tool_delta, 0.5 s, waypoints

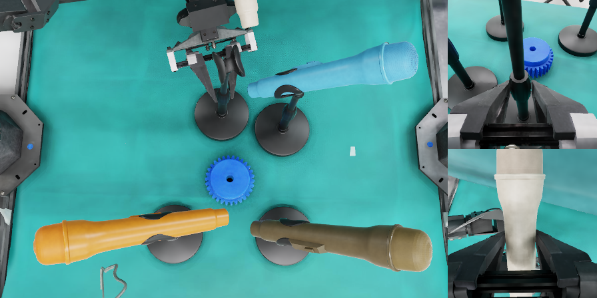R 6 434 385, -35 76 54, 93 20 32, 32. L -6 670 235, 24 41 -88, -97 0 -26, 23. Camera 798, -1 98 20, 100 1 0

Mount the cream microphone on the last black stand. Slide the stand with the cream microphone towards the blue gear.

R499459495511503495468 L500500500500500500477
